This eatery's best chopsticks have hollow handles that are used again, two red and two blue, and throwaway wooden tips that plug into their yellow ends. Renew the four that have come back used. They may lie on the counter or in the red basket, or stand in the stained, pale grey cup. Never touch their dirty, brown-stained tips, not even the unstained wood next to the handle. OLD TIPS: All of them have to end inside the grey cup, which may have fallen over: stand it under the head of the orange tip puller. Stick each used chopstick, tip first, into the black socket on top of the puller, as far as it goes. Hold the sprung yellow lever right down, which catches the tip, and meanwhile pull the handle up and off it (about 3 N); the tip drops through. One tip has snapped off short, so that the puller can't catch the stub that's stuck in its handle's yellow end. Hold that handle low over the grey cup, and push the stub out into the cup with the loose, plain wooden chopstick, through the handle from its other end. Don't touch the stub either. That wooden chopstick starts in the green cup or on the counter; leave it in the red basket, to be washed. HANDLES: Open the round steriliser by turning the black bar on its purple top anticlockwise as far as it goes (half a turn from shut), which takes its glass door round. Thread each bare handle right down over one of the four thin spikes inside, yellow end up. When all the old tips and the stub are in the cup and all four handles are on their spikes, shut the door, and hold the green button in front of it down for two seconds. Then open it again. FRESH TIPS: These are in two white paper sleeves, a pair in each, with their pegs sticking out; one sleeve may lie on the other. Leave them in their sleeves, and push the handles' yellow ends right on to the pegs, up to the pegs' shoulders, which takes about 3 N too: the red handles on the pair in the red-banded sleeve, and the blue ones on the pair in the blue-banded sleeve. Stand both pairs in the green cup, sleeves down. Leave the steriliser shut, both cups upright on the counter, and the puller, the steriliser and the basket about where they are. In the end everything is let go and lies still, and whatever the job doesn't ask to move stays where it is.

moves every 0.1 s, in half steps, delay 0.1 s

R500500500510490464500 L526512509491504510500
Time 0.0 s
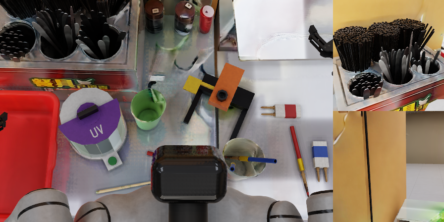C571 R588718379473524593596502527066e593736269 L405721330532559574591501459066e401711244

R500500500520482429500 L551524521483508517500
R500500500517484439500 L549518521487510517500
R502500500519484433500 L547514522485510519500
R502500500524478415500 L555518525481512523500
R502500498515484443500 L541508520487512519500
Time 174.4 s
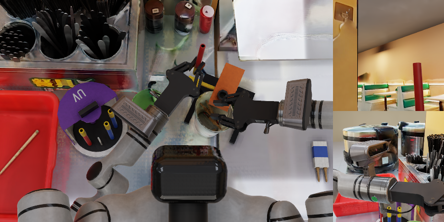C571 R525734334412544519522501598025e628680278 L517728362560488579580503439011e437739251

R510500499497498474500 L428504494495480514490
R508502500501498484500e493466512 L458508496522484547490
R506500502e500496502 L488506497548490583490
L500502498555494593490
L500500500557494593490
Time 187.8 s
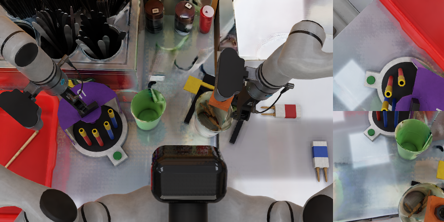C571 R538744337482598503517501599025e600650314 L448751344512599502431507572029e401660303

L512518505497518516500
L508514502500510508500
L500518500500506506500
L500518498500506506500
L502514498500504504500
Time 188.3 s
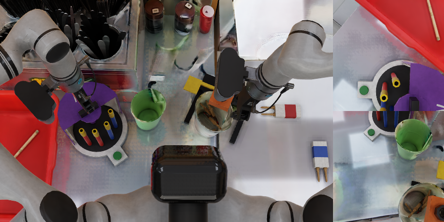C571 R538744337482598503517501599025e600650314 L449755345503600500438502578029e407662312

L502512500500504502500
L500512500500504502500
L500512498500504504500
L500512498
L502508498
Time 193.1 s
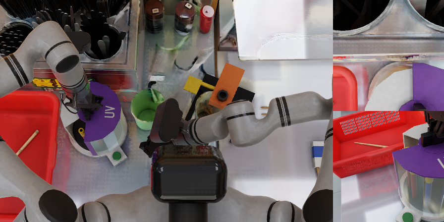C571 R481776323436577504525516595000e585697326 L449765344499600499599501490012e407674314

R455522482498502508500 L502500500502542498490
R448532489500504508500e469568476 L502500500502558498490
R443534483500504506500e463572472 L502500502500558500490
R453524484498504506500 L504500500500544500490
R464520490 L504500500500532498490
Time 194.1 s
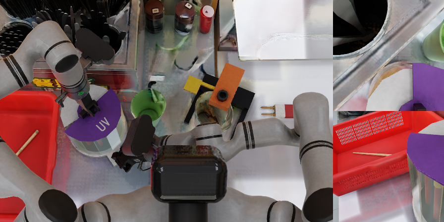C571 R463788320431572507529518594000e572717319 L449765344499600500571500430012e406676314

R490508495 L502500500500510498490
R490508497 L502500500500508498490
R490508497 L504500500500508498490
R490508497 L504500500500508500490
R492504498 L504500500500506500490
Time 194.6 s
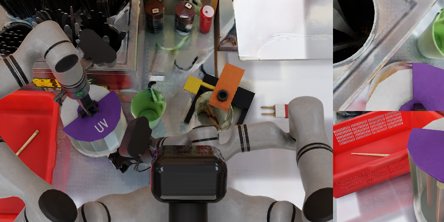C571 R461790320431572508530519593000e570719318 L449765344499600500565500424012e406676314

R496502498 L504500500500520500490
L504500500500534498490
L502500500500522498490
L502500498500506500490
hold
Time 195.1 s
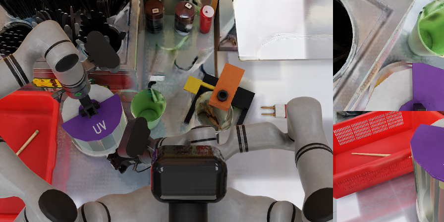C571 R460791320431572508530519594000e570720318 L450765345500600500552500414012e406676314

hold
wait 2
L498500498498508500490
L498500498498516500490
L498500500500518500490
L500500500500520500490
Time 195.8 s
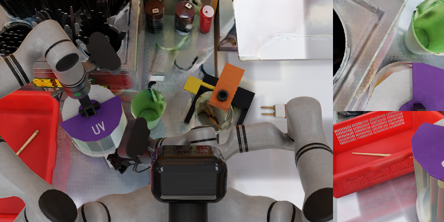C571 R460791319431572508530519594000e569720318 L450765345500600500545500411012e406676315

L500500500500512500490
hold
hold
hold
R492512502
R484524503
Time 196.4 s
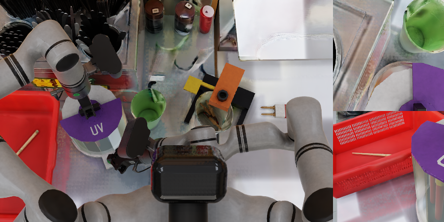C571 R460791320431572508530518594000e569720318 L450765344500600500539500408012e406676315

R488518499
R490514497
R494518500
R496520500
R494514498
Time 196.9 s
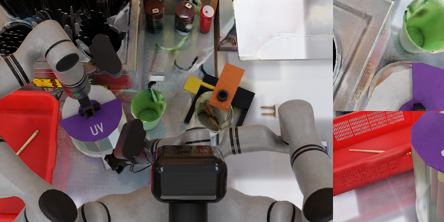C571 R457797320431572508529518594000e566721317 L450765344500600500539500408012e406676315

R498512498
R500512496
R500514498
R500516500
R500510500
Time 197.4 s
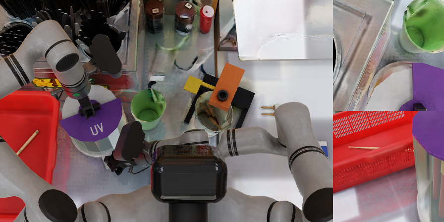C571 R457799320431572508529518594000e565722316 L450765344500600500539500408012e406676315

R502504498
hold
R504502498
hold
R504504500
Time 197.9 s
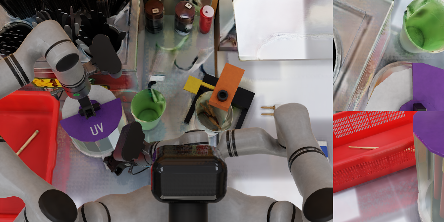C571 R456800320430571507529518594000e565723316 L450765344500600500539500408012e406676315

R504504502
R504504502
R504504500
R504502500
R504502500
R504504500
R504504502
R504504502
R504504502
R504502500
R504502500
R504502500
R504502502
R504502502
R502502502
R502502502
R502502502
R502502502
R502502502
hold
R502504502
R502504500
hold
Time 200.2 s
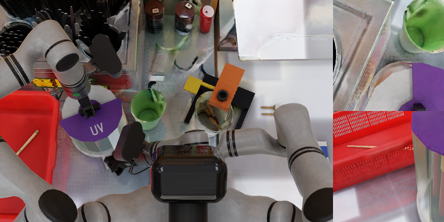C571 R457800320431572508530519594000e565723316 L450765344500600500539500408012e406676315

hold
hold
hold
R500502498
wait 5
R500502500
R500504500
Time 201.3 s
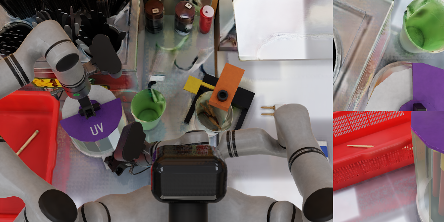C571 R457801320431572508529518594000e565723315 L450765344500600500539500408012e406676315

hold
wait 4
R500502500
hold
hold
hold
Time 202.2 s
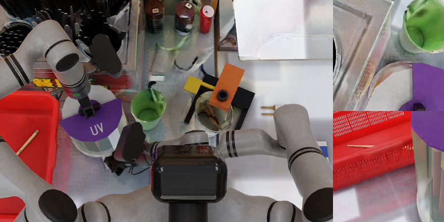C571 R457801320431572507529519594000e565723315 L450765344500600500539500408012e406676315

hold
hold
hold
hold
hold
hold
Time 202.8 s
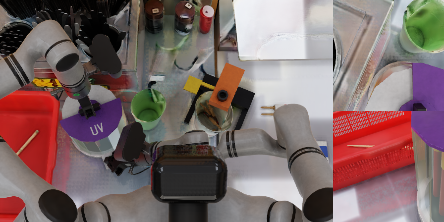C571 R456801320431572507529519594000e565723315 L450765344500600500539500408012e406676315

hold
hold
hold
hold
hold
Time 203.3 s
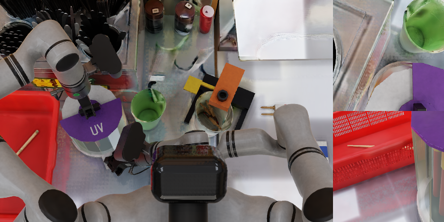C571 R456801320431572507529519594000e565723315 L450765344500600500539500408012e406676315

hold
hold
hold
hold
hold
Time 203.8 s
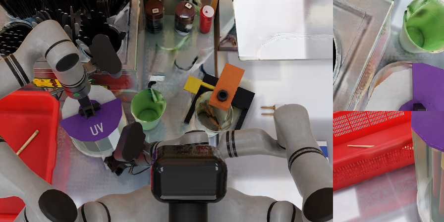C571 R456801320431572507529519594000e565723315 L450765344500600500539500408012e406676315

hold
hold
hold
hold
hold
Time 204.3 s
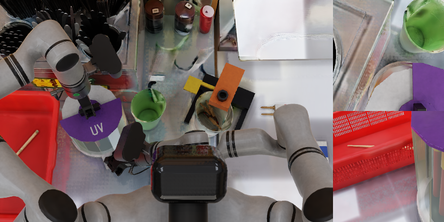C571 R456801320431572507529519594000e565723315 L450765344500600500539500408012e406676315

hold
hold
hold
R514476499
R526448497500500496500
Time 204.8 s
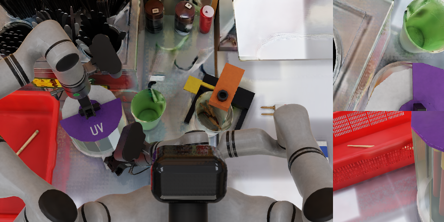C571 R457800319431572507529519594000e566722316 L450765344500600500539500408012e406676315

R532432506502500494500
R520454509
R532464506502498494500
R550462501501498490500
R556452503501498490500
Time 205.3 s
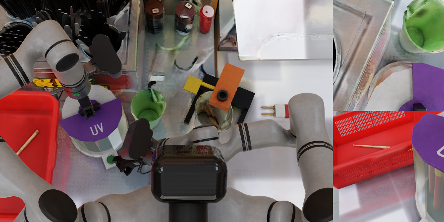C571 R466788318435576506529517594000e572716320 L450765344500600500539500408012e406676315

R536470508502500492500
R540478508502498494500
R556476501502496492500
R570474504503498490500e550472503
R542480506e532486498
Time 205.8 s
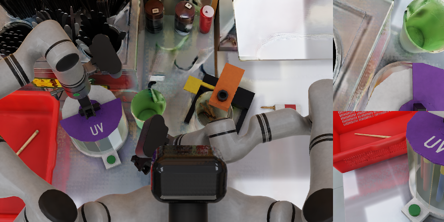C571 R480783317442581505527514595000e580708324 L450765344500600500539500408012e406676315

R544486504500500494500 L500500500500470500490
R558482501500498492500 L500500500500440500490
R572480504502498492500 L500500500500430500490
R546486506 L500500500500458500490
R548488506502498494500 L500500500500460500490
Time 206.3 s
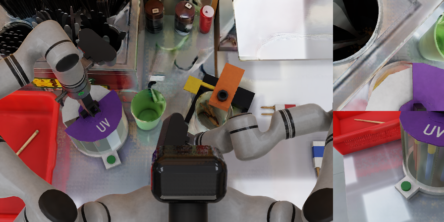C571 R493780317447585504527512595000e589701323 L450765344500600499572500430012e406676315

R560486503502496492500 L500500500500440500490
R572484506503498490500e551464485 L500500500500432500490
R544488506e533482488 L498500500502458500490
R546490506500498494500 L498500500502458500490
R558488507502496494500 L498500500500438500490e500510500
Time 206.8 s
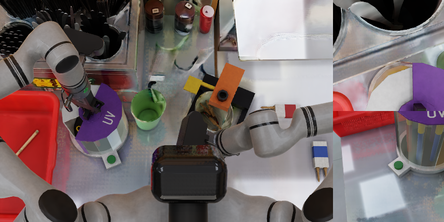C571 R506778316453588503525510596000e597695321 L450765344500600500595500468012e406676314

R571486512502498492500 L498500500500432500490e502512502
R546490508 L498500500498460502490
R545492512502500494540 L498500498498460502490
R558492511502496492540 L498500498500438500490
R573492514501498490540e542462466 L498500498500430500490
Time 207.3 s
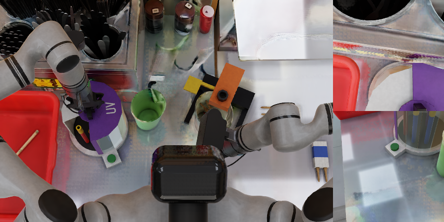C571 R522776318459591502522507597028e606685316 L450765345500600500597500525012e406677315

R546492510500500494527e529482475 L498500498500458500490
R545494514500500494514 L498500496500460500490
R557494519502496494506 L498500496498440500490
R573494528503500490500 L498500498498432500490
R545494518502500494500 L498500496498458502490
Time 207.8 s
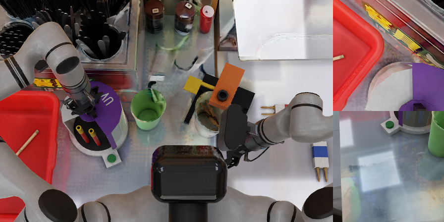C571 R535776320465594501519506598055e613678310 L450765345501600500575499566012e406677314

R543494520502500494500 L498500496498458502490
R555496525502498494500 L498500496500438502490
R568496534502498492500 L498500496500432500490e500512500
R541496522 L498500496498462500490e500512500
R541498524502500494500 L500502494498460500490
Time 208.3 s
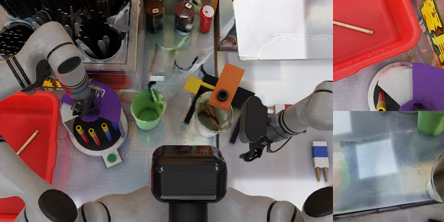C571 R549776325471596501517504598055e617672305 L450765345500600501535499594012e407677315

R552498531502496492500 L500500496498438500490
R568498538503498490500e511500483 L498500496498432500490
R539498524e509504486 L498500494498458502490
R539502522500500494500 L500500494498470502490
R550502533500496492500 L500500494498464500490
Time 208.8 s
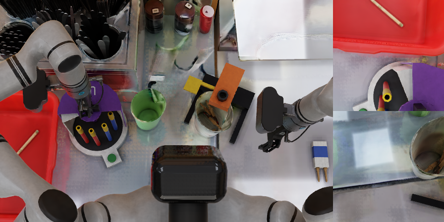C571 R561776331477597501515502599055e619671302 L450765345500600500490500600012e407678315

R564502541503498490500 L500500494500458500490
R537500526 L500500494498474500490
R537502528500498496500 L500500494498484500490
R548504537500496494500 L500500494498480500490
R558504545502498492500 L500500494498478500490
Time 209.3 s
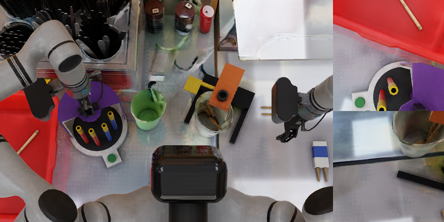C571 R576778339484599500512502599055e619672302 L450765345500600501462499593012e407678315

R531502528 L500500494498486500490
R531504530500498496500e498518506 L500500494
R542508538500494494500 L500500494
R554512545502496492500 L500500494
R531506528 L500500494
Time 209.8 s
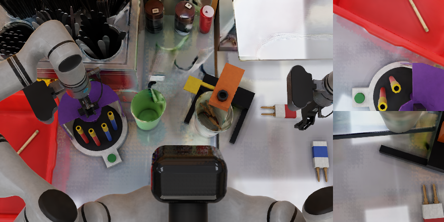C571 R589780348490599500509501600055e618676304 L450765345500600501457499590012e407678315

R529514528500496494500 L500500494
R536524534500494492500 L500500494
R538526536500496492500
R525520527500496494500
R511524519
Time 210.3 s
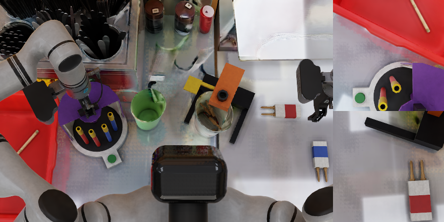C571 R597785353495600500507501600055e616680307 L450765345500600500457500590012e407678315

R501526512502496498500
R499524510
R502520508502498498500
R502516506
R500512506500498498500
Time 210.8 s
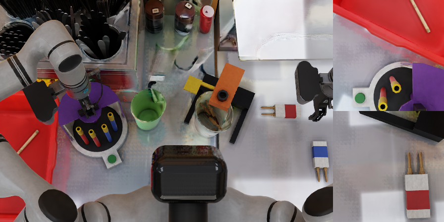C571 R599791355498600500505500600055e614684309 L450765345500600500457500590012e407678315

R500510508
R500510508
R498508508502498498500
R500508508
R498504508
